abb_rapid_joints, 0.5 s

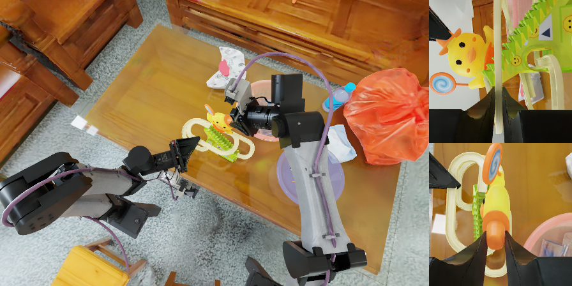R joints 33 129 135 -58 -42 -43, 401 59 446, 2 81 -59, 100 -1 2, 19. L joints -20 89 9 75 26 95, 321 147 361, 69 -72 -8, -1 9 -100, 7. Camera 151 -3 986, 29 14 -95, 44 -90 0
T_ROB_R: MoveAbsJ [32.8,129.2,135.2,-58.2,-41.9,-42.5], vmax, fine, tool0;
T_ROB_R: g_MoveTo 18.9;
T_ROB_L: MoveAbsJ [-20.2,89.1,8.8,75.3,25.9,95.2], vmax, fine, tool0;
T_ROB_L: g_MoveTo 7.2;

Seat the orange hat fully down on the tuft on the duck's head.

T_ROB_R: MoveAbsJ [32.9,129.7,135.2,-58.1,-42.0,-42.2], vmax, fine, tool0;
T_ROB_R: g_MoveTo 38.0;
T_ROB_L: g_MoveTo 0.0;
